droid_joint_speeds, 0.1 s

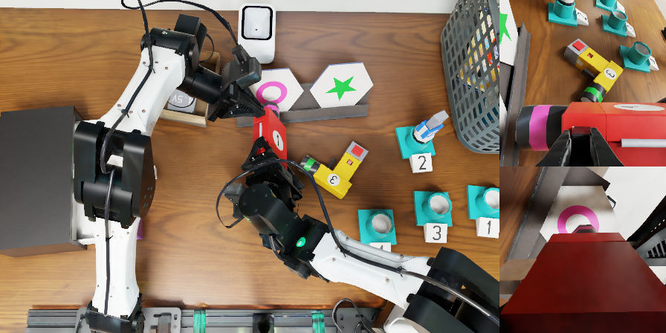R joints 54 89 36 21 48 -97, 315 -22 146, 94 4 -35, 27 55 79, 76. L joints -13 131 111 -69 61 68, 401 9 160, -19 -85 -49, -95 4 30, 12. Camera 26 34 900, 33 -2 -94, 0 -100 2

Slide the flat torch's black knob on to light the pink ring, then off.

[0.00, 0.01, 0.01, -0.01, 0.01, 0.01, 0.65, -0.03, -0.06, -0.10, 0.05, 0.06, -0.06, 1.00]
